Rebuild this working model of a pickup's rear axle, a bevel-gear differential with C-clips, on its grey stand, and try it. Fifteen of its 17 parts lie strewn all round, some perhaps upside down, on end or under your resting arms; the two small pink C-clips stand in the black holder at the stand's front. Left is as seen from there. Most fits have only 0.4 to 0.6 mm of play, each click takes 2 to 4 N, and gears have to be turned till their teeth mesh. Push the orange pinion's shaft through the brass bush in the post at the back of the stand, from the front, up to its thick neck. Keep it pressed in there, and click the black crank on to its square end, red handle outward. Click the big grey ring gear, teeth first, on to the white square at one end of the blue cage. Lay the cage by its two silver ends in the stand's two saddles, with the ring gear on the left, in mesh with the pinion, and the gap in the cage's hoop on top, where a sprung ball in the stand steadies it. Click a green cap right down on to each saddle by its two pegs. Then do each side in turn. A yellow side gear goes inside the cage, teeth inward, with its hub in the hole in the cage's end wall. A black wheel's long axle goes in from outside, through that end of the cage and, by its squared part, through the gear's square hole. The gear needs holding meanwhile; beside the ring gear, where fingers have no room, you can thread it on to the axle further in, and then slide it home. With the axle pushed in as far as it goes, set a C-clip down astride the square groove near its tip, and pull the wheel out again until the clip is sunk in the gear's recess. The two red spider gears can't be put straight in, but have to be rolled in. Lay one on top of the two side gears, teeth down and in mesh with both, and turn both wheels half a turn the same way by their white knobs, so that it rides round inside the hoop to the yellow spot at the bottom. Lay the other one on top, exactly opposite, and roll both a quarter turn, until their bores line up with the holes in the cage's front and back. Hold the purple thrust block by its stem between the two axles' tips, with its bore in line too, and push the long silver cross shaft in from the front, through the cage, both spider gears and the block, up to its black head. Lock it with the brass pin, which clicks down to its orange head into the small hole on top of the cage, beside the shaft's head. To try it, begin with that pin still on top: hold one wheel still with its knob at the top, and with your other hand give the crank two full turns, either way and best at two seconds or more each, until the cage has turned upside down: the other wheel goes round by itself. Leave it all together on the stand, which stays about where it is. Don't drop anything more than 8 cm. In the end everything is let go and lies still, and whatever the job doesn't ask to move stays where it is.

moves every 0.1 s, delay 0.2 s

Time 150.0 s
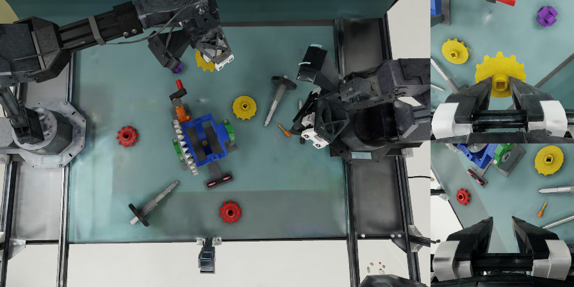C581 R546640282455588485547537580029 L501650330512599506442503581023

R495502492492511503500 L513473461506507487490
R495501492492511503500 L514481459506508487490
R496501491493510503500 L514485459507508486490
R495502492493510503500 L513489459507508486490
